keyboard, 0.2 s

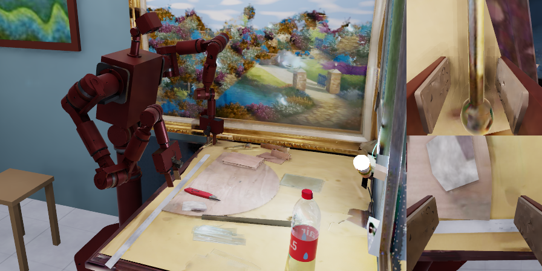R -115 720 1457, 23 97 -7, -37 2 -93, 58. L 46 834 2180, 0 100 0, -76 0 65, 33. Camera 853, 0 34 94, 100 0 0

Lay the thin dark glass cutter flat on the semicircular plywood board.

L> f2 q1 x33
